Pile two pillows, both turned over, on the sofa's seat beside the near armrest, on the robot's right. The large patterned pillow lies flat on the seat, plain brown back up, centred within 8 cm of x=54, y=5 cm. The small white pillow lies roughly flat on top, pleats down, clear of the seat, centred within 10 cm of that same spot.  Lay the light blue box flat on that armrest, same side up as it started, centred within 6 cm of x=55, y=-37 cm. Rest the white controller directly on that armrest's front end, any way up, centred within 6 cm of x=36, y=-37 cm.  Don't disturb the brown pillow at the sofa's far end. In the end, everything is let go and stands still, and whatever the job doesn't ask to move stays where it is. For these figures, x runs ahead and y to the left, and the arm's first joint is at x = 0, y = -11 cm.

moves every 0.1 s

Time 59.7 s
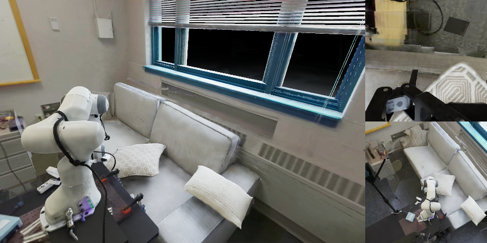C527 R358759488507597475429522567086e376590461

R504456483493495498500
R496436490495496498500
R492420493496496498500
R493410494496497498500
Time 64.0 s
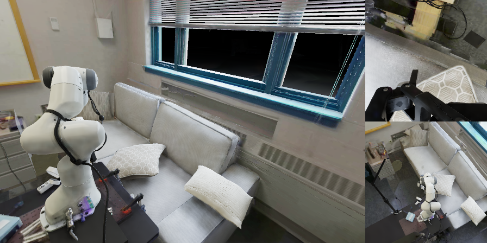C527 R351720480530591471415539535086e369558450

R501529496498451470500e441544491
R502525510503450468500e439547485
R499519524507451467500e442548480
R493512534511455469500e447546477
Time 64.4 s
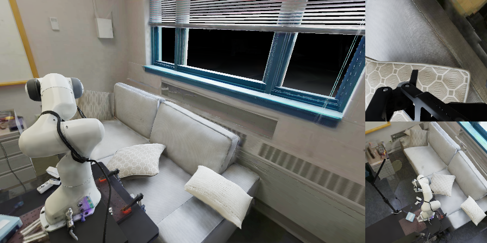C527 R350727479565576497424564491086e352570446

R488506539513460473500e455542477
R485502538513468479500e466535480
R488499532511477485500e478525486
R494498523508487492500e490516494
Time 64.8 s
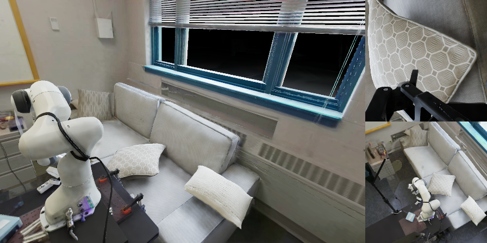C527 R345728486575560527445580475086e341579439

R499498517506494496500
R502498512504498498500
R503497510504500499500
R502498507503500499500
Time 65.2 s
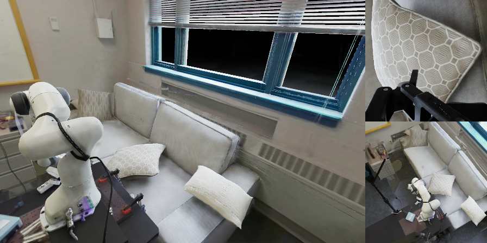C527 R345728489575558531447581475086e340581438

R502498505
R502500503
hold
hold
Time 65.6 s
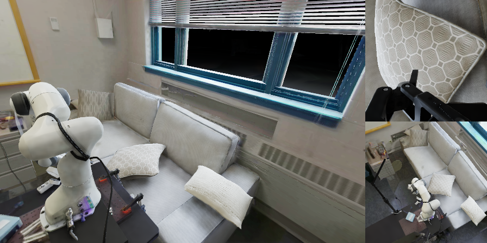C527 R346727490576557533448582477086e340581438

hold
hold
hold
hold
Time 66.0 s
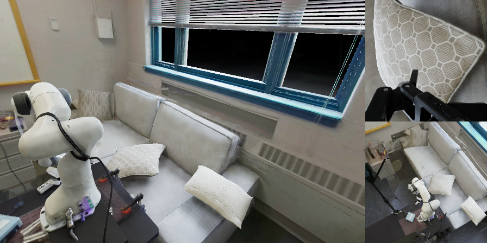C527 R346727490576557532448582477086e341582439

hold
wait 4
R504513501502499496500
R508527503504498492500
R511540504505498489500
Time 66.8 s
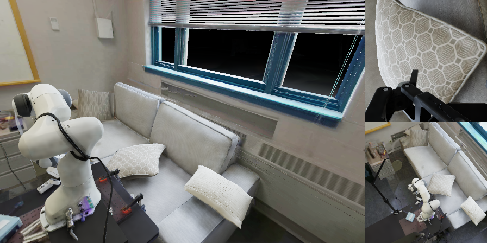C527 R348730490578554532451584478086e340586439

R511549505507497487500
R512553508508496486500
R509547511508496487500
R510543514507496488500
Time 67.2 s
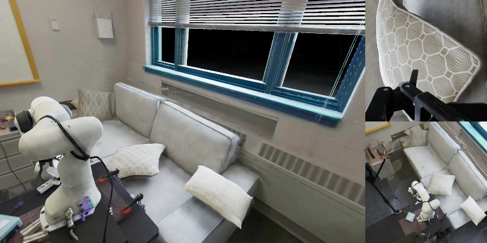C527 R353743490583542536462591481086e338604436

R512539517507497490500
R514531519505497493500
R516524520503498495500
R516511519502498495500
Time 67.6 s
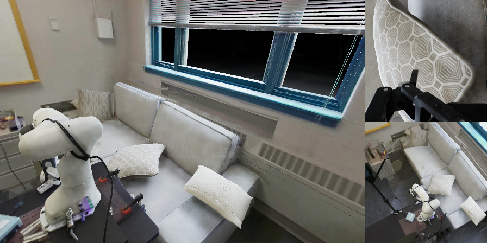C527 R359752493585534539468594486086e340619433

R514501518501498495500
R512490516501498493500
R511482514502498492500
R511477513502498491500
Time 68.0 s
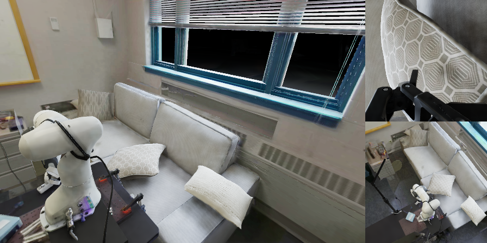C527 R364750496587528540474596490086e341621433

R511474512502498490500
R506480510501497492500
R502484508500497494500
R500489507500497496500
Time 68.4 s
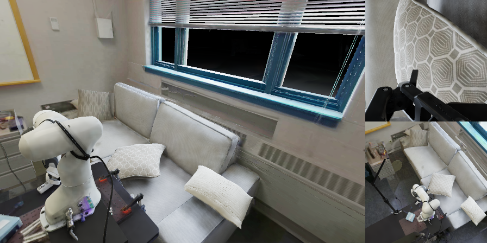C527 R366746497589523540479597492086e341621433

R499491506499497497500
R499491506499497497500
R499491506499497497500
R499492505499498498500
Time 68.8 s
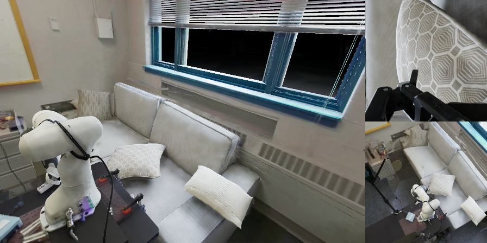C527 R366745498588521542481598491086e341621432

R500494503
R501497500
R501499498
R501500497
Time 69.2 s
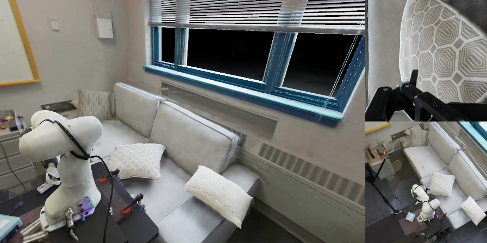C527 R366744500588520543482598491086e340621432

R500501497
R500502497
R500502498
R499503498
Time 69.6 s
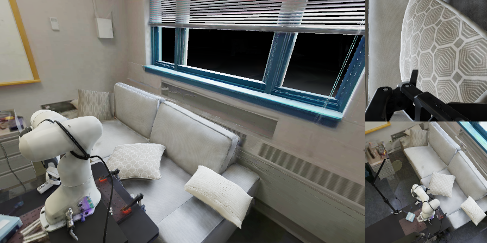C527 R366743499589520542482598491086e340620432

R499503499
R499503499
R499503499
R500502499
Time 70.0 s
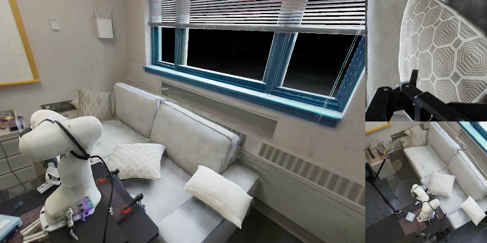C527 R366744499588521542482598491086e340620432

R500502500
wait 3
R504501500
R507502499
R510502499
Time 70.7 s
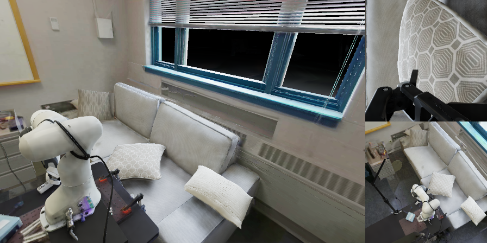C527 R367744498588521542482598490086e340620432

R512502499
R513502500
R512502501
R511501501
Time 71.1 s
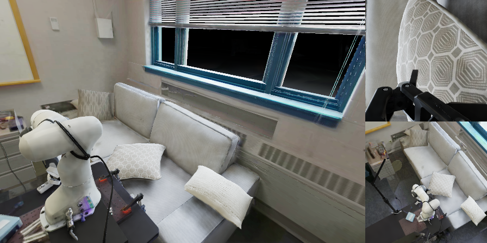C527 R370745498589521542482598489086e340620432

R507500501
R505500501
R503499502503500501500
R503499502503500501500
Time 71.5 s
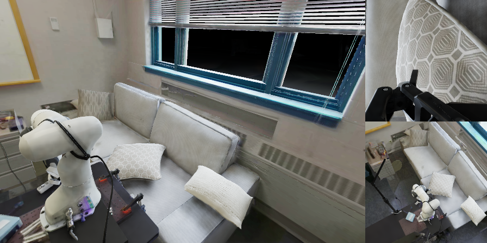C527 R370745498589521541482598489086e340620433

R503499502503500501500
R503499502
R502499502
R502500503
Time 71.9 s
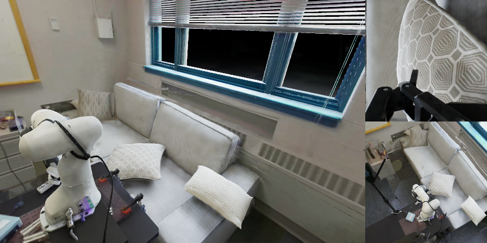C527 R371745498589521541482598491086e340620433

R501500503
R500500502
hold
hold
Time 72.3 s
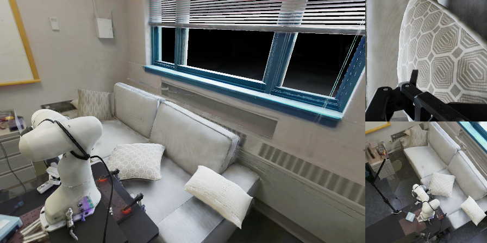C527 R371745498589520542482598491086e341620433

R499501499499500500460
R499501499499500500460
R499500499500500500460
R500499500500500500460
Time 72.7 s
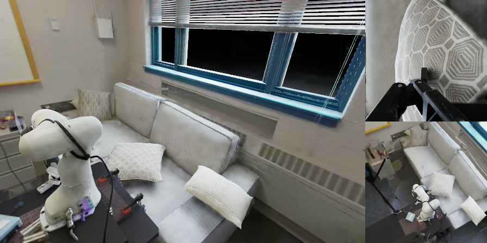C527 R371745498588521542481598491061e341620433

R500499500500500500460
R501499500500500500460
R501499501500500499460
R501499501500500499460
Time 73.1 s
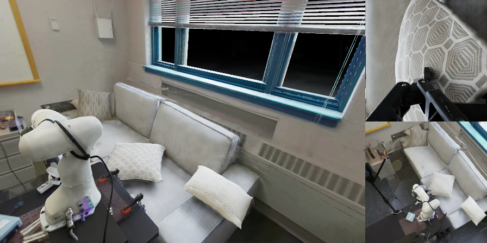C527 R371745498588521542481598491056e340619433

R501499501500500500460
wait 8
R492491493498499499490
R484482487496498498490
R476473481494497498490
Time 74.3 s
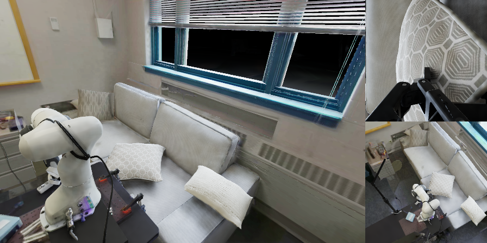C527 R370744497588521542481598489056e340617433

R470466477492497498490
R472459480491497499490
R476454483490497500490
R487448494488497503490
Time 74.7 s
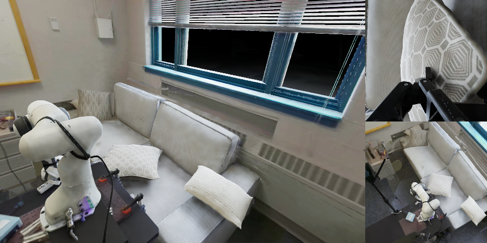C527 R364734495587525542481597483053e337604435

R497444504486497505490
R508440513485498507490
R516437518485499509490
R523435522485499509490
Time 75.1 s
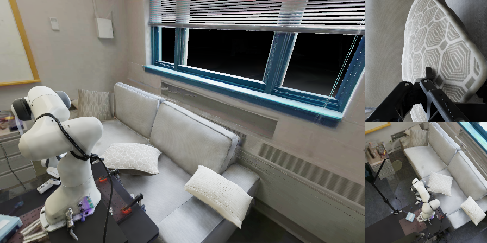C527 R366719500584535540474593473052e341584439

R527434525485499509490
R529434525486499509490
R530434526486499509490
R530435527487498509490
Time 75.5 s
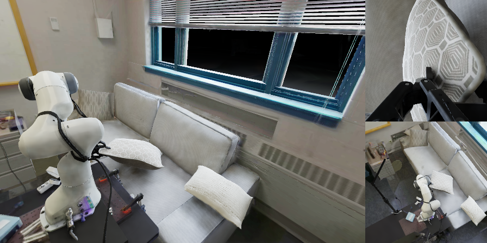C527 R375701510581548535466586462051e353562442

R529436529487497508490
R529438531488497508490
R529440532488497508490
R529441534488497509490
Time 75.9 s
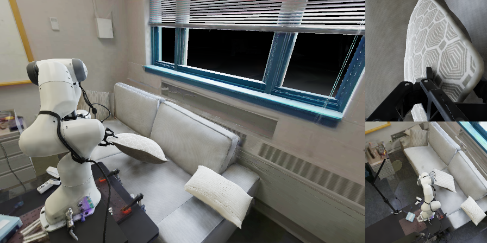C527 R387684520576558530459578453050e366546442

R529442535488497509490
R529443536488497509490
R528443537488498509490
R515459526491498507490
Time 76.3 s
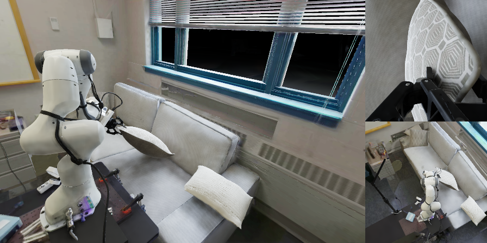C527 R399668531571566524454569445050e378537439

R501475517494498505490
R489489510497498503490
R482497506498498502490
R481498505498498501490
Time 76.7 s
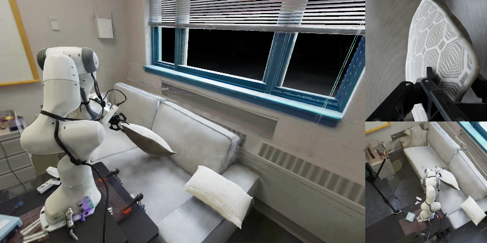C527 R402664533569568523453567443049e382534438

R482498505
R484497506
R489497506
R496498505
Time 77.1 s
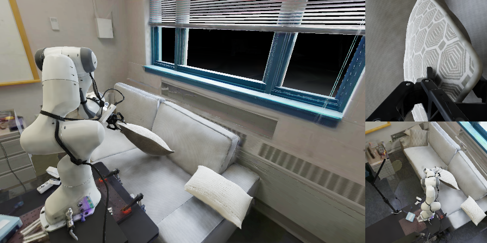C527 R397664533568570523452565441049e380534437

R502500503
R504501502
R505501501
R505501501
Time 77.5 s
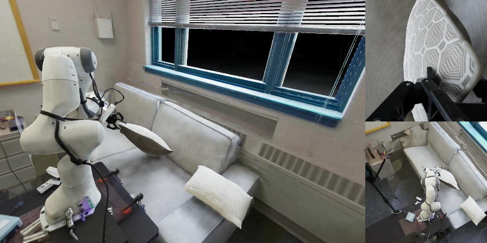C527 R397664534568570523453565441049e380535437

R504501501
R504500500
R502500500
hold
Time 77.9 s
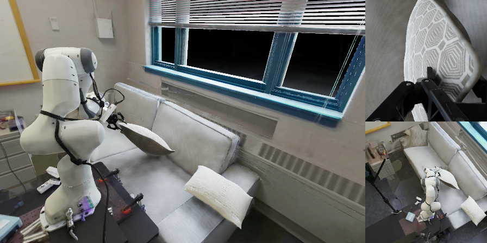C527 R398664534568569522453565441049e380535438

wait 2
R507496501503506506490
R514492502505512511490
R520489503508517516490
R524487504509519519490
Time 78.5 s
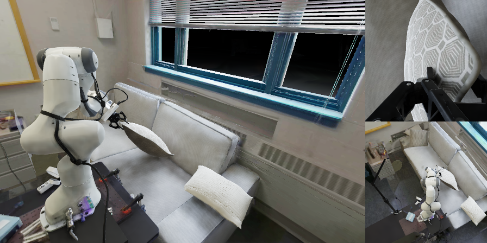C527 R402662535565574517442563449048e382534438

R525486503510520520490
R524485502511520521490
R522485502511520520490
R520485501511520520490
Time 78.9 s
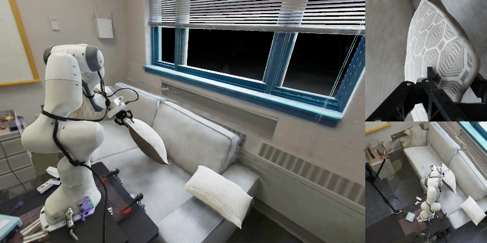C527 R410659536554583510422554468048e389532437

R518485500511520520490
R517487499512520520490
R516489498512520520490
R515490497512520519490
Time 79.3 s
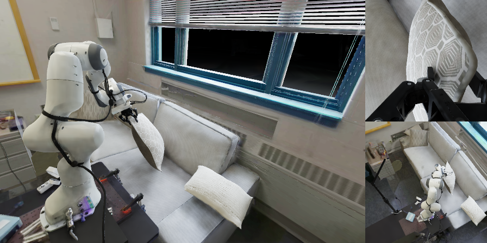C527 R416656537541591507410542490047e395529434

R513492496512521519490
R511494495512521519490
R511495495513522518490
R511495495513522518490
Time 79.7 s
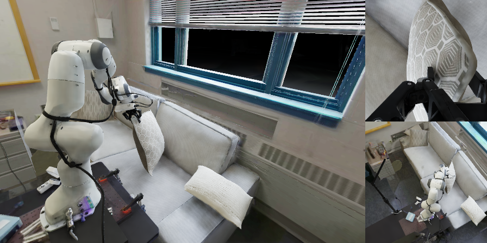C527 R421655536527596508404526513047e400527432

R511495495513523518490
R511495495513523518490
R512496495513523517490
R513496495513523517490
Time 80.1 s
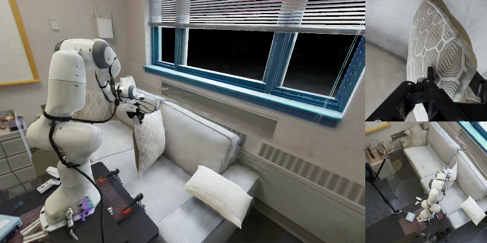C527 R424655535512599511407507535047e404526429

R514496494513523517490
R516497494513523517490
R517497493512523516490
R518497492512522516490
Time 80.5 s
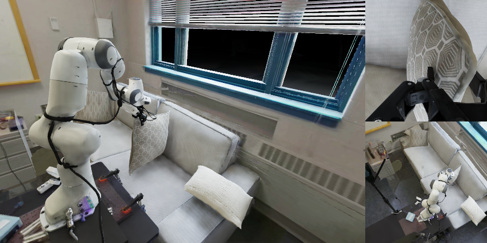C527 R427655533497598518418487555047e409525427

R518497492512523515490
R520497492512523515490
R520498491511523514490
R521498490511523514490
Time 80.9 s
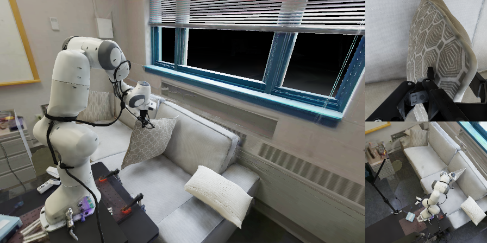C527 R431656531484595528436469570047e414524425

R523499489511522514490
R524500487510522514490
R525502485510522514490
R526504483509522514490
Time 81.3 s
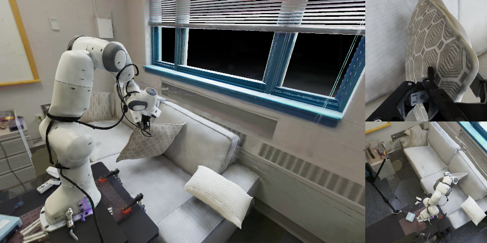C527 R435658527474588540459452578046e420524422

R526505481508522514490
R527506480508522514490
R526508478507522515490
R525509476507521516490
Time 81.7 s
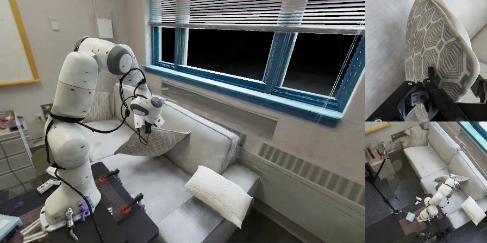C527 R440661523469579553484441579046e427526420

R524514471508518515490
R523519467508515513490
R522525463508511509490
R521529461508508506460
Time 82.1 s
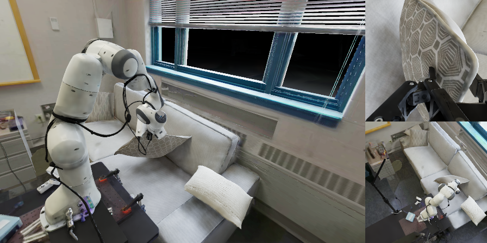C527 R445667515466569564501433574042e434528417

R518529463507507504460
R517531463507505503460
R516532462506503502460
R516534461507502501460
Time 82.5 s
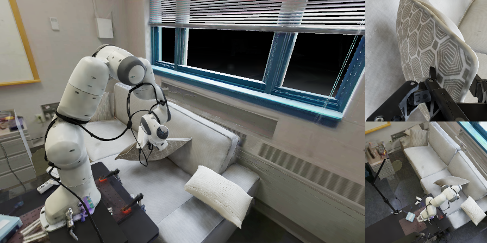C527 R448676506465562570502426567041e443532416

R514527468505503501490
R513528467505503501490
R512529466505502501490
R513532464506501501490
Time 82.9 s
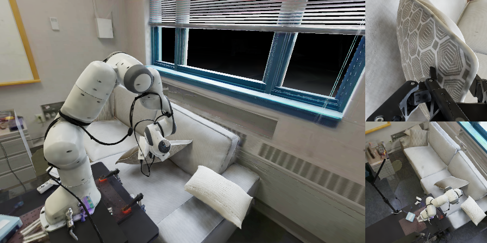C527 R451684498464557574501421562041e451539414

R511526469505502501490
R511528469505501502490
R511530468506500502490
R511534466507498502490
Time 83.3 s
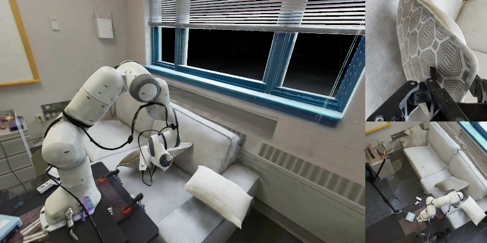C527 R454693490464552578500417556040e458546413

R509528471506499502490
R509529469506499502490
R510529467507498502490
R511530465507497502490
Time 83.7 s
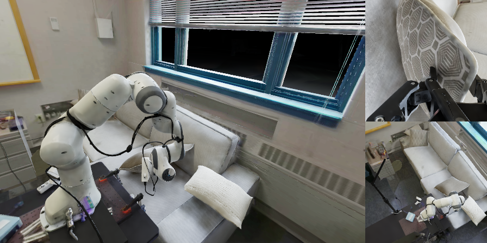C527 R458701483463546581498413549040e466556410

R509525469506498503490
R508522471506498503490
R506517474505498503490
R505514476504498503490
